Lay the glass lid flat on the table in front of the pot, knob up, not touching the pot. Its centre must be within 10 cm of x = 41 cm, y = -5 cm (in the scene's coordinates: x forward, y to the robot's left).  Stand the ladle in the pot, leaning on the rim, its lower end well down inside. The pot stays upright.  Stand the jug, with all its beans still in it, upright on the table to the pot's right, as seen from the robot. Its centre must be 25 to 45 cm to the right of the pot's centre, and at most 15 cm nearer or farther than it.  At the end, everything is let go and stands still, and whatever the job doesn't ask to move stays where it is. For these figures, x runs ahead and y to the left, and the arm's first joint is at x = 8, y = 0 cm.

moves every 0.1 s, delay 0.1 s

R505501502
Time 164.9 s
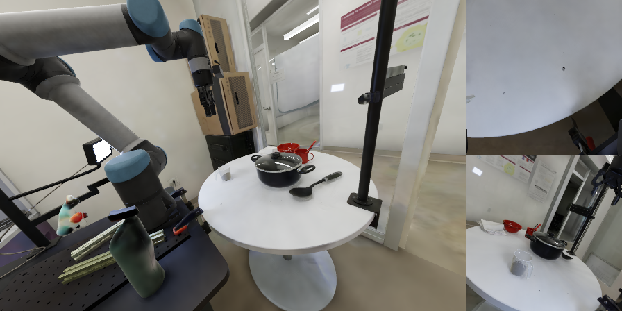C518 R476499397498600501492500400085

R519503506500498500500
R540507512500495500500
R560514519500492500500
R576523525500491500500
R585534529500490499500
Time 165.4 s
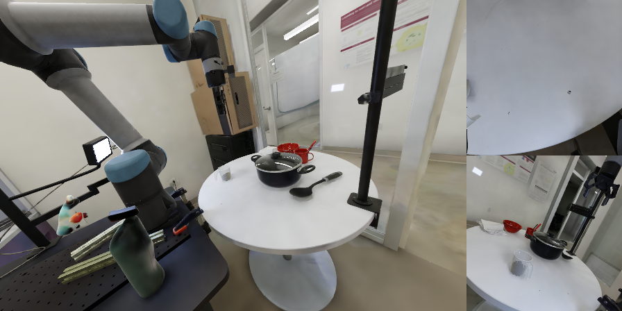C518 R492502402498600501498501400085

R590546532500489499500
R588557533499488499500
R582565533499489500500
R572567531499490500500
R558564527500491500500
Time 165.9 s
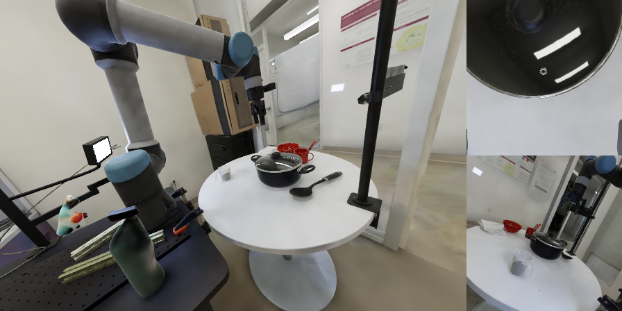C518 R531525415500600500515500401085

R543553521500493500500
R525536513500495500500
R510518506
R501506502
R499502500
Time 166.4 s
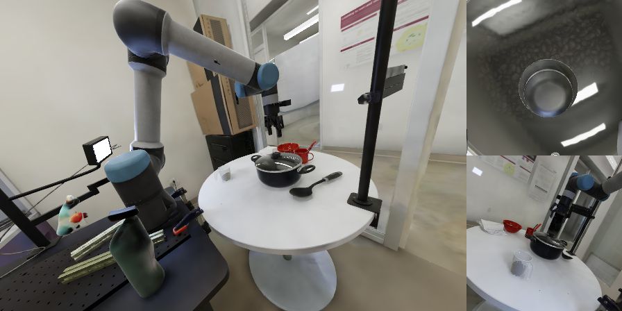C518 R546542422501600500523500403085

R499502500
R498502500
R498502500
R499502500
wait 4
R500515499
R500547498
R498575495
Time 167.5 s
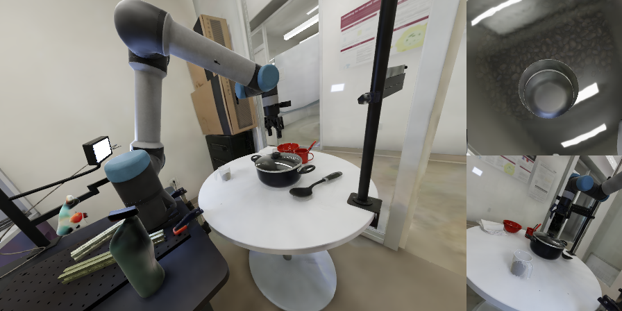C518 R546543422501600500523500403085

R496571495
R497539496
R499511498
hold
hold
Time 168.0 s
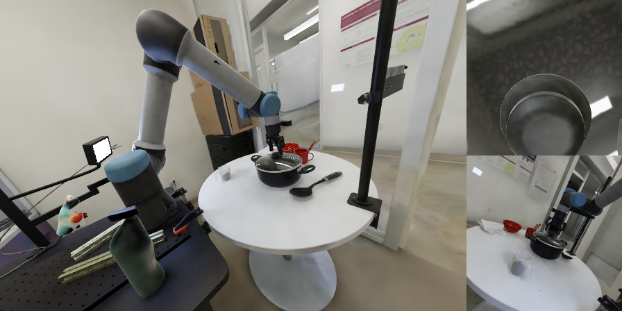C518 R544565421500600500523500403085

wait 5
R500499500500500500460
R500499500500500500460
R500499500500500500460
R501499500500500500460
R501498500500500500460
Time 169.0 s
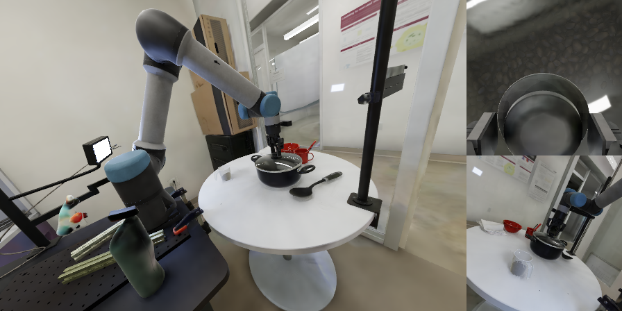C518 R544565421500600500523500403047

R500498500500500500460
R500493500500500500460
R501487500500500500460
R501483500
R501487500
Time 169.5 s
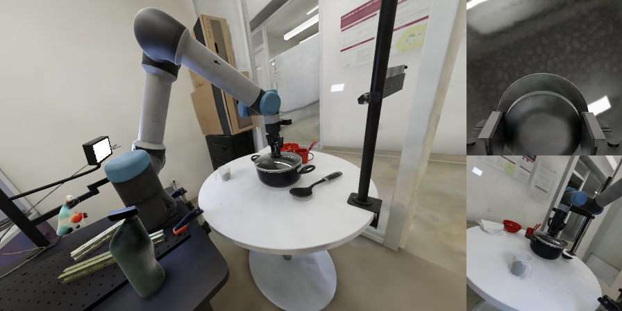C518 R544563421500600500523500403042

R501493501
R502497501
R502498501
R501498501
hold
R497498497
R486495488
R469491476
